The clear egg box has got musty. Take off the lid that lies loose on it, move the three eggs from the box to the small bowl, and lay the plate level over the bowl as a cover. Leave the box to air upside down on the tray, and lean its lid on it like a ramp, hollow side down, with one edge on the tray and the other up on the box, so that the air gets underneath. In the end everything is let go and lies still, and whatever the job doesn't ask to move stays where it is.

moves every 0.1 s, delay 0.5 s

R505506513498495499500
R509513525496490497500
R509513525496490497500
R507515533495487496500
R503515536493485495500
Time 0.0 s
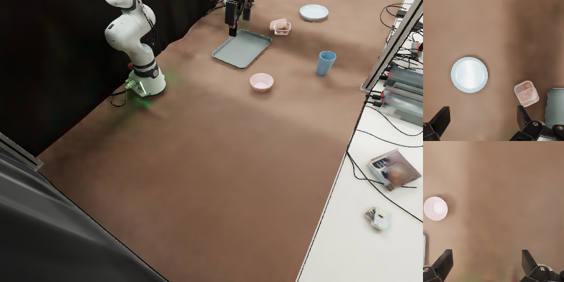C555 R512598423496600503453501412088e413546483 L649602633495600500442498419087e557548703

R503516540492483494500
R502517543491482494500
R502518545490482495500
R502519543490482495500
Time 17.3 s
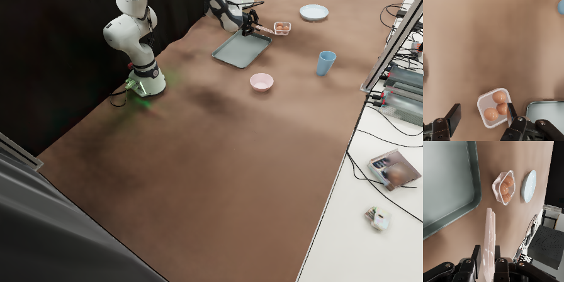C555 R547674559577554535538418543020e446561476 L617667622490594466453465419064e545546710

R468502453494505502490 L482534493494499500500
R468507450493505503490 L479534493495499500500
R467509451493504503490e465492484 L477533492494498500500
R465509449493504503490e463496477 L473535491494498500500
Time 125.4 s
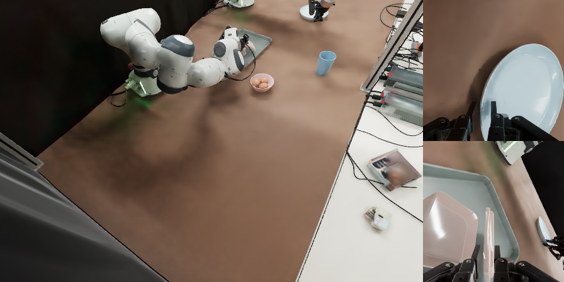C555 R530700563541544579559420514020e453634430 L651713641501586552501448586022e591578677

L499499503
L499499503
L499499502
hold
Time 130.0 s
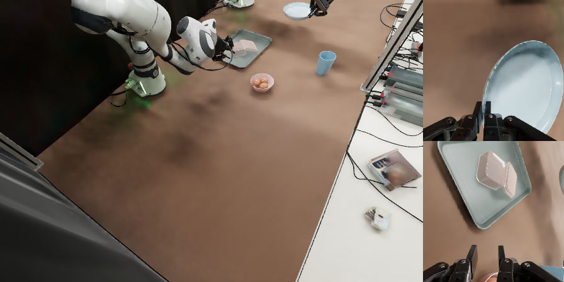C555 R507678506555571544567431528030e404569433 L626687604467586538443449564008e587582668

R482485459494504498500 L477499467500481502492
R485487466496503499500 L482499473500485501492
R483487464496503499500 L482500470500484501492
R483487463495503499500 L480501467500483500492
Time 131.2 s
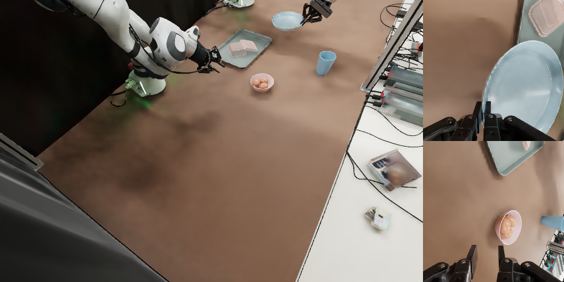C555 R494673472566573519567432529030e376560450 L610686582453586522422448534008e585585663

R483484459495503497500 L478501461499480500492
R487484466496502497500 L481501469500484501492
R493485477498500498500 L478501467500483501492
R500484488 L475501463500480501492
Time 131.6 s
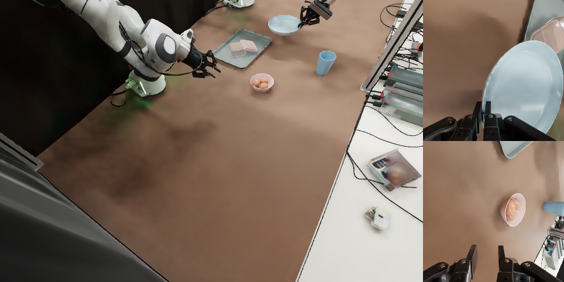C555 R489671460568572511568432528030e370559455 L605686573451586515418448523008e584586662

R504485494500497498500 L475501461499480501492
R505485496501497498500 L472501459499479501492
R505486495501497498500 L471501458500478501492
R504486495501497498500 L472501461500478501492
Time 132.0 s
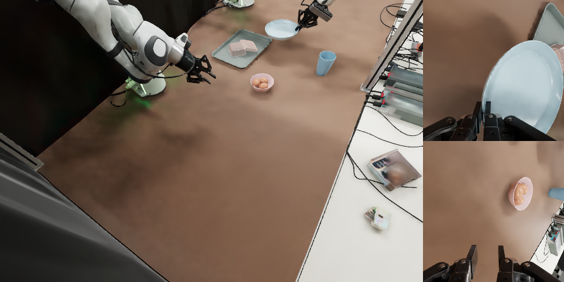C555 R484671451569572503569433528030e366559459 L600685565449586508415449511008e582586660

R504488495 L472501460500478501492
R503492496 L471501460500478501492
R501497498 L473501461500478501492
L472501460500478501492
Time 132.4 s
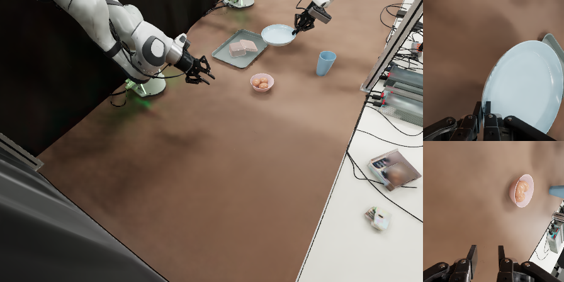C555 R484670451569572503568433529030e365559460 L593685553449586498414449496008e580587658

R499502502 L472501459500478501492
R499503502 L473501460500478501492
R499503501 L473501459499478501492
R499503501 L474501458499477501492
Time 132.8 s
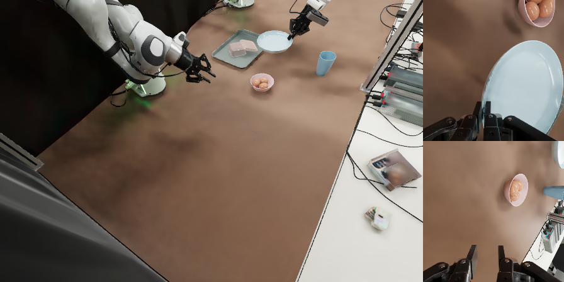C555 R485666449571570505566431530030e365558460 L585685541450586488416449479008e576587655

R500502501 L476501459499478501492
L476501458500478501492
L477500457500478501492
L479499457499479500492
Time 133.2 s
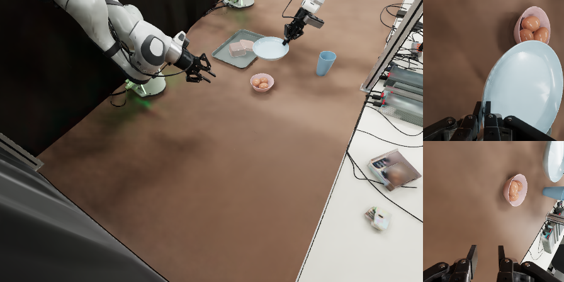C555 R485666449571570505566431530030e366558460 L577685530454586479422449464008e572588652

L486500465499484500492
L489500469499486501492
L493500472499487501492
L495499473498487501492
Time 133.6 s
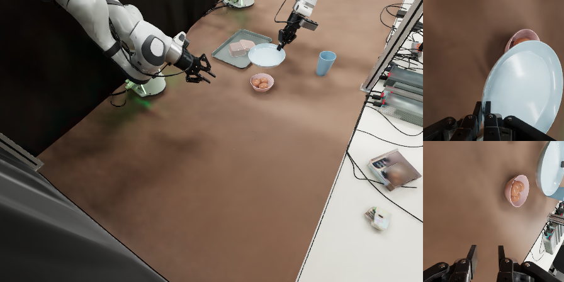C555 R485667449570571505567432530030e366558460 L568685519458586471430449449008e567590649

L495499475498488500492
L495500478498490500492
L496500480499491500492
L498499482499492500492
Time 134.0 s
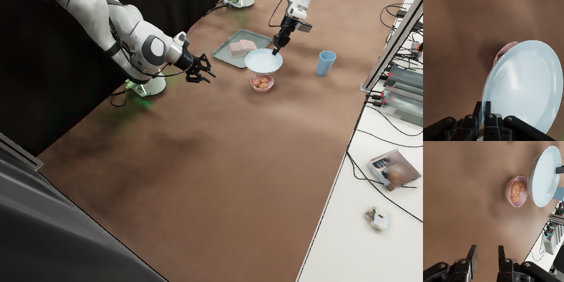C555 R485667449570571506567432530030e366558460 L563685511462586466437450441008e562592645

L499499482499492500492
L499499482498492500492
L499500483498492500492
L500500486498494500492
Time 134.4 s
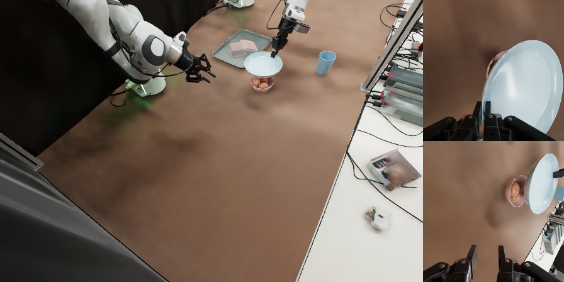C555 R485667449570571506567432530030e366558460 L560685507465586464442449436008e560594644

L502500489499495500492
L503500490499496499492
L504499491499496499492
L504499492499496499492
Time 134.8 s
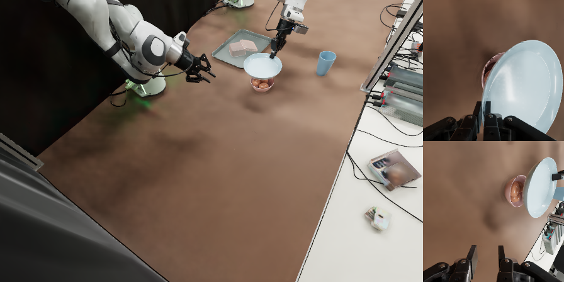C555 R485667449570571506567432530030e366558460 L559684504466586462445449434008e559596643

L502500493499497500492
L501500495
L500501497
L501500498
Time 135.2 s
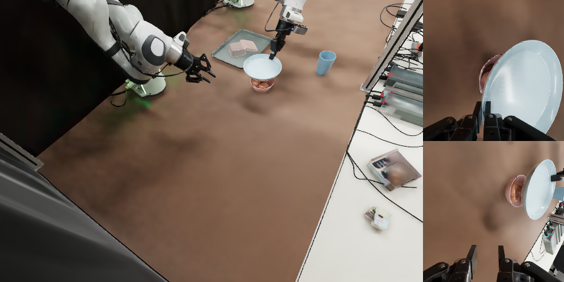C555 R485667449570571506567432530030e366558460 L559685503467586461446449433008e558597642

hold
hold
hold
hold
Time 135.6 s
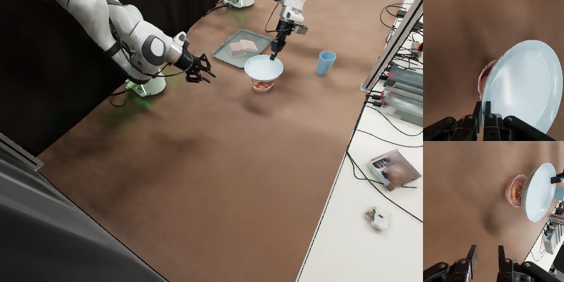C555 R485667449570571505567432530030e366558460 L559685502468586460447449432008e557598641

hold
hold
hold
hold
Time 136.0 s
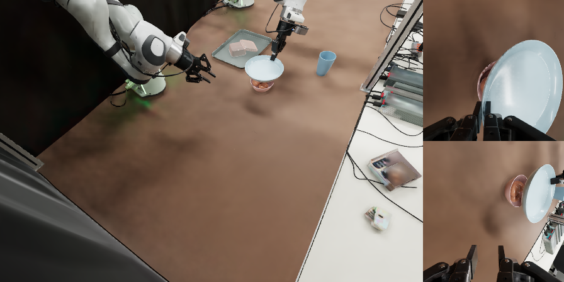C555 R485667449570571505567432530030e366558460 L560685501468586460448449432008e557598641

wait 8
L499510501499501500492
L499519501498502500492
L499519501
L500523500498502500492
L500521499497502500492
L500519499497502500492
L500516498497501500492
L500514499
L500512499
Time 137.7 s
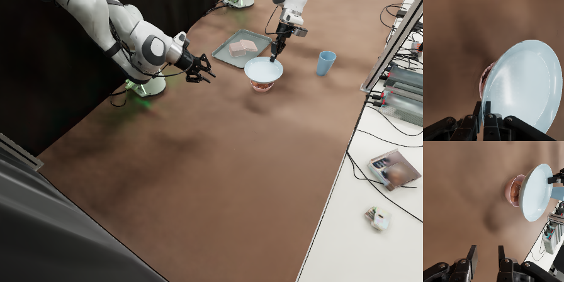C555 R485667449570571505567432530030e366558460 L559689502468586460447449433008e557600641

L500511499
L501510499
L501511499
L501508498
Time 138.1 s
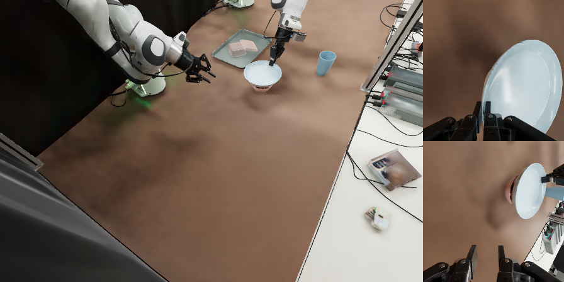C555 R485667449570571505567432530030e366558460 L559694502468586460446448434008e557602640

L501506498
L501505499
L501505499
L501505499
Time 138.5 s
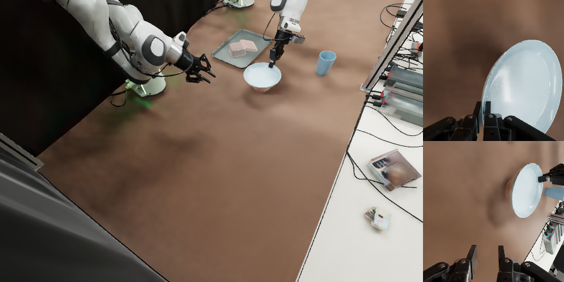C555 R485667449570571505567432530030e366558460 L559697502468586460446448434008e558603640

L501505499
L501504500
L501503501
L501502501
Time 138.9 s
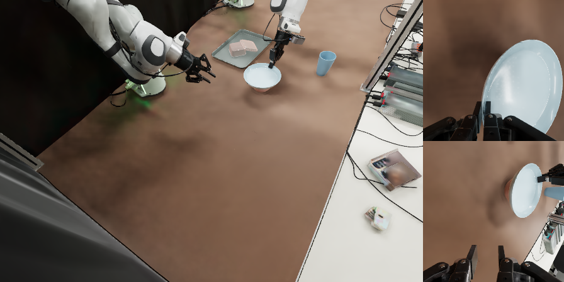C555 R485667449570571506567432530030e366558460 L559697502468585459446448434008e558604639

L501502501
L501502501
L501502501
L501502501
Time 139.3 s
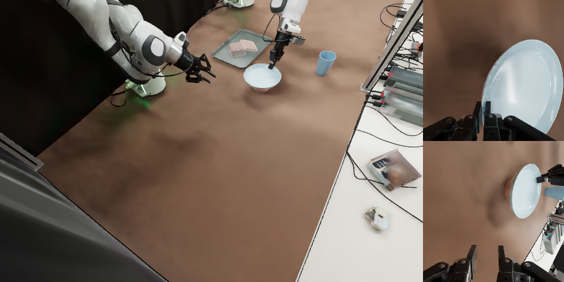C555 R485667449570571505567432530030e366558460 L559698501467584458446446435008e558604639

L501502501
L501502501
L501502501
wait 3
L500501501501501500514
L500501501501501500512
L500500501501501500512
hold
L499494499
L499493498
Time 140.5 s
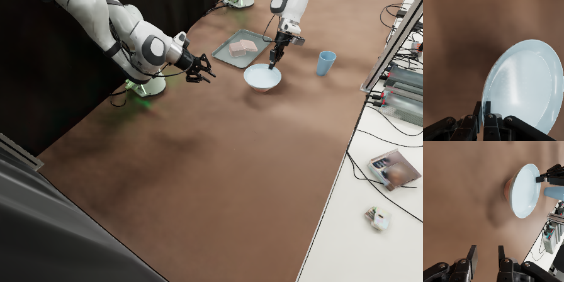C555 R485667449570571505567432530030e366558460 L559698501467584458446446435008e559605639

L499493498
L498494499
L499496500
L499498500
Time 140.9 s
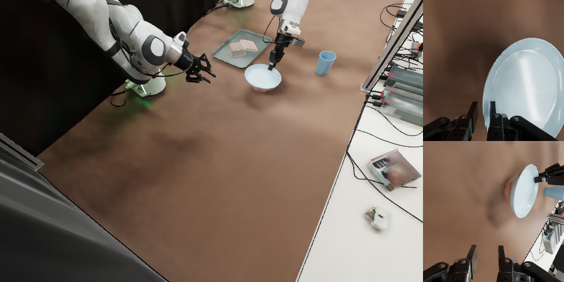C555 R485667449570571505567432530030e366558460 L560700502467585459446447434020e559605639

hold
hold
hold
L503490506
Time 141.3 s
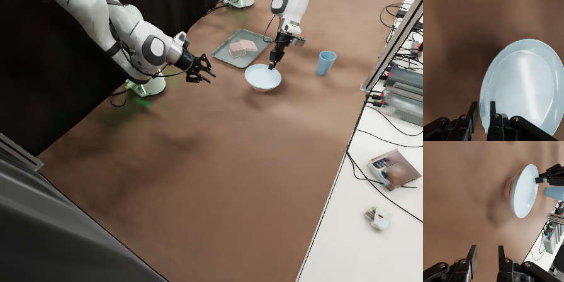C555 R485667449570571505567432530030e366558460 L559698501467585458446447435020e559605639

L507480510
L515466519500499500510
L522456530500499500510
L528447541501500500524
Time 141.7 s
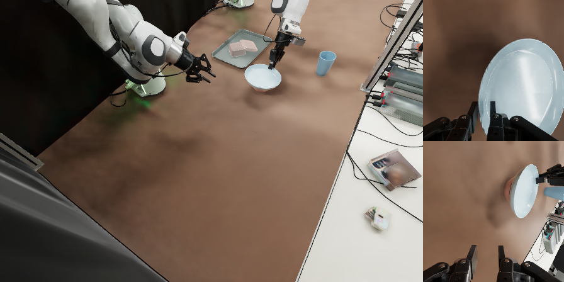C555 R485667449570571505567432530030e366558460 L559698501467585459445447435020e559604640

L529443549501500501515
L519458543502500502513
L507475534
L497492523
L492502513
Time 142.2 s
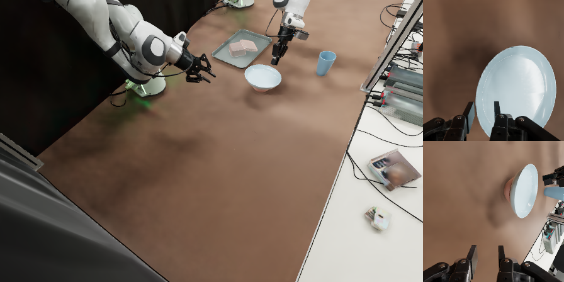C555 R485667449570571505567432530030e366558460 L565688503468585457445447436031e560597643

L492505508
L495503505
L498500503
L500497501
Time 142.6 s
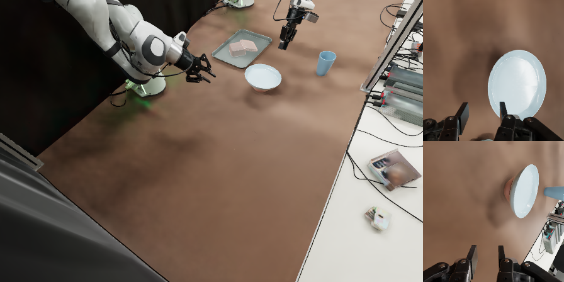C555 R485667449570571505567432530030e366558460 L571676512469586459444448435045e563586649

L501495501
L501496501
L501497500
hold
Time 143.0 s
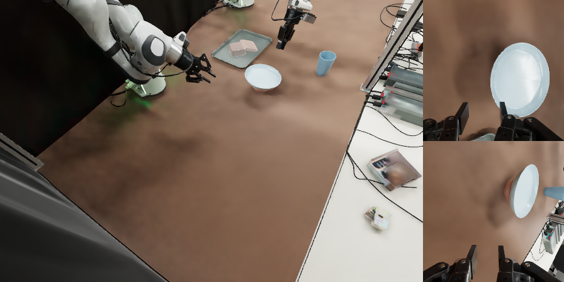C555 R485667449570571505567432530030e366558460 L569678514467585460445448435045e562584650

hold
L500502499
L500502499
hold
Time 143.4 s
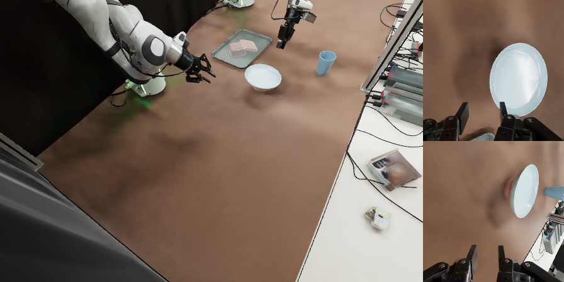C555 R485667449570571505567432530030e366558460 L569677514467585459446447435045e563583651

hold
hold
hold
hold
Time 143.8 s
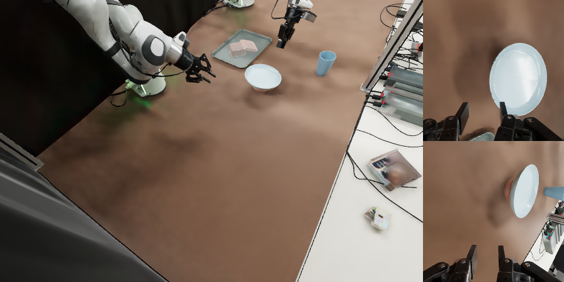C555 R485667449570571505567432530030e366558460 L569677515467585459446447435045e563583651

hold
hold
hold
hold
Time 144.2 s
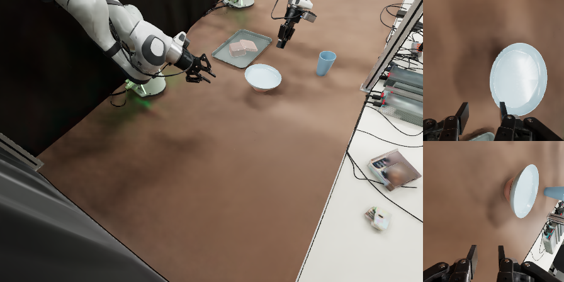C555 R485667449570571505567432530030e366558460 L569677515467585459446447435045e563583651

hold
hold
hold
hold
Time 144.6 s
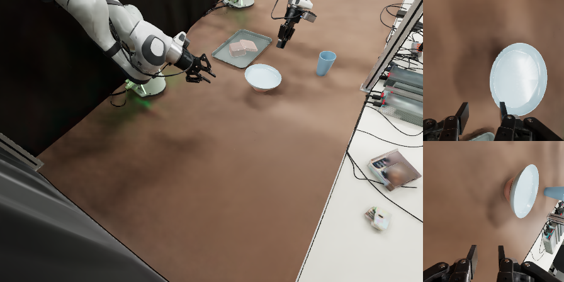C555 R485667449570571505567432530030e366558460 L569677515467585459446447435045e563583651

done
